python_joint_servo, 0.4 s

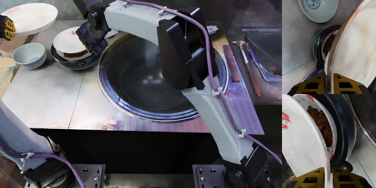R joints 45 140 128 -40 -3 87, 431 218 120, 40 48 -78, -52 -59 -62, 5. L joints 37 96 92 -61 26 -50, 356 408 234, 57 -11 -81, 80 -12 58, 5. Camera -105 13 559, 59 2 -81, 1 -100 -2
right.servo_j([0.791, 2.439, 2.229, -0.693, -0.048, 1.524])
right.gripper.move(0.005)
left.servo_j([0.648, 1.672, 1.610, -1.062, 0.449, -0.871])
left.gripper.move(0.005)

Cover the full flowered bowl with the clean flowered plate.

right.servo_j([0.788, 2.442, 2.240, -0.663, -0.050, 1.523])
right.gripper.move(0.000)
left.servo_j([0.648, 1.672, 1.610, -1.062, 0.447, -0.871])
left.gripper.move(0.000)
